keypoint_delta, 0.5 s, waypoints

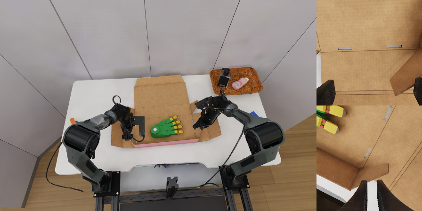R 208 935 390, -13 99 -7, 83 15 53, 11. L -178 967 389, 0 100 2, 7 2 -100, 91. Camera 1051, -2 88 48, 100 2 0

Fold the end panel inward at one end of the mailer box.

R568498524483495521471496495 L499508497501496495497504486
